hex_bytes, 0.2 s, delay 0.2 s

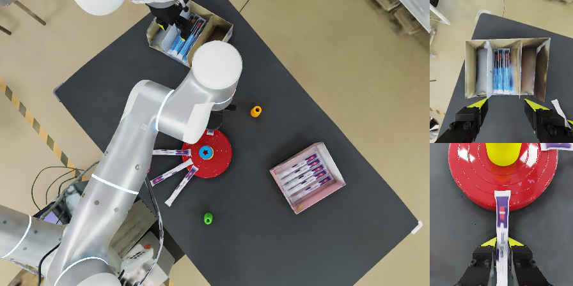R -2 830 153, -2 100 -8, -99 0 17, 16. L -118 692 365, 0 100 0, 86 0 -51, 59. Camera 845, 0 100 5, 100 0 0

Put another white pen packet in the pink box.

81880F7777EB80A801FFF8008008008008008004B2
